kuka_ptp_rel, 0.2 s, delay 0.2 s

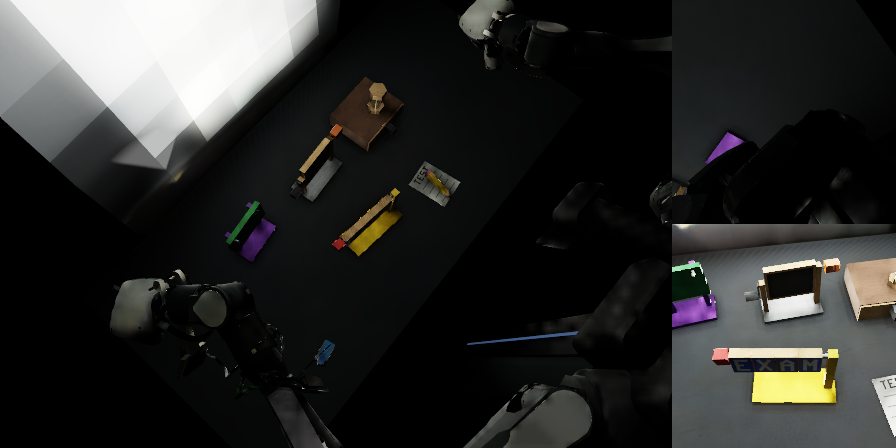R joints 2 -39 45 -61 -65 -13, 410 -369 191, 9 18 -98, 89 -46 0, 31, tips -48 -100 66, -48 -44 71, -30 -74 2, -42 -74 -12, -52 -71 -29. L joints 8 -43 79 62 56 -4, 519 444 207, 14 -13 -98, 70 71 1, 32, tips 10 -98 78, 11 -41 79, 18 -73 14, 36 -72 6, 55 -70 -2. Camera 239 317 1011, 19 -21 -96, -76 -65 0

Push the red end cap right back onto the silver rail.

END
